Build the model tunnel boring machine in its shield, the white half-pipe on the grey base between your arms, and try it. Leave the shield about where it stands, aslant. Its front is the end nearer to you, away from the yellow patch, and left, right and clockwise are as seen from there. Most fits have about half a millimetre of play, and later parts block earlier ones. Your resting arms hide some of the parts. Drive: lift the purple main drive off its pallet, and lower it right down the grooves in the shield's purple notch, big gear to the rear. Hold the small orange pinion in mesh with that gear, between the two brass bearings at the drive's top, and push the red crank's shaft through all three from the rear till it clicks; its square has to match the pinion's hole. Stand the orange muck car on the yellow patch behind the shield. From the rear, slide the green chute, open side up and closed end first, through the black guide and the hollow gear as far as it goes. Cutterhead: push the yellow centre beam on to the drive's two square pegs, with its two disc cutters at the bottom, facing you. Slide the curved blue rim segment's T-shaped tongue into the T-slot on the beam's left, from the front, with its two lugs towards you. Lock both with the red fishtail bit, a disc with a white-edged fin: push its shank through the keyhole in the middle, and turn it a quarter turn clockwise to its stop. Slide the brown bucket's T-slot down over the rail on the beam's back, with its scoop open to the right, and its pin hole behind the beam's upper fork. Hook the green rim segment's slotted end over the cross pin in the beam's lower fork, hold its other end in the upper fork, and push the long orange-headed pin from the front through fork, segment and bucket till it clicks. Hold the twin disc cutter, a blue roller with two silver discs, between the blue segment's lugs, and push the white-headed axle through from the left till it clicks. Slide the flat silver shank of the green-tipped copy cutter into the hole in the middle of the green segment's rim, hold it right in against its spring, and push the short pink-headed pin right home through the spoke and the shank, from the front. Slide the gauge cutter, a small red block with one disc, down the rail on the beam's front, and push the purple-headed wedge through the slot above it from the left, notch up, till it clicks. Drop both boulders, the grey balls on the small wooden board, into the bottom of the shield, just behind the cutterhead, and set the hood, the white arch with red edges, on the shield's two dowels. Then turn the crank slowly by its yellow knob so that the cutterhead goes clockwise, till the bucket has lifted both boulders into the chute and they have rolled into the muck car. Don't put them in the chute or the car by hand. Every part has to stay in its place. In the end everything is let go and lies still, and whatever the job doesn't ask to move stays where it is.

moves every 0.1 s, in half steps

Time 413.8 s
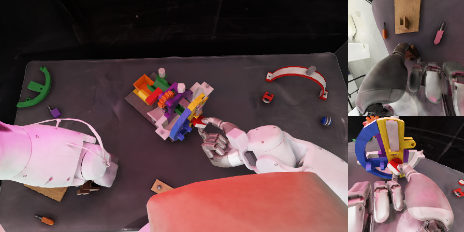C568 R522664311432508573545426550010e623626237 L436685275435576503574563522047e435555264

R500500500476500522493
R500500500476500522493
R500500500476500524493e507484509
R502502500476498524493e507482513
R502500502478498522493
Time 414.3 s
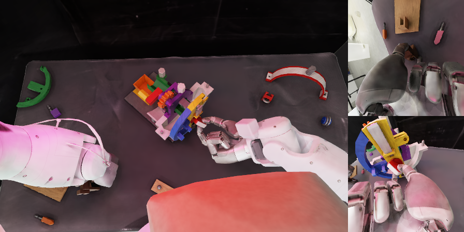C568 R522664311430510571558451565010e624624238 L436685275435576503574563522047e435555264

R500500500476500522493
R500500498476500522493
R500500500476500522493
R500500500476500522493e499490512
R500500500476500524493e501488514
